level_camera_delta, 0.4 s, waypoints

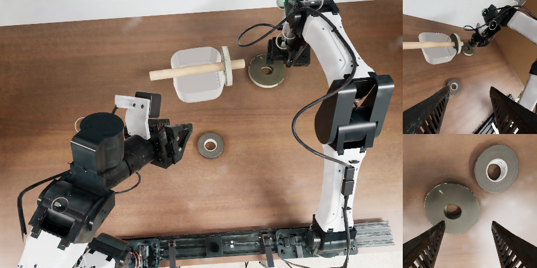R 234 724 466, 2 99 16, 100 0 -9, 70. L -56 520 188, 60 51 62, 79 -50 -35, 60. Camera 791, -1 95 31, 100 1 0

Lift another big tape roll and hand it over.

R500531493497500500501 L500500500500500500501
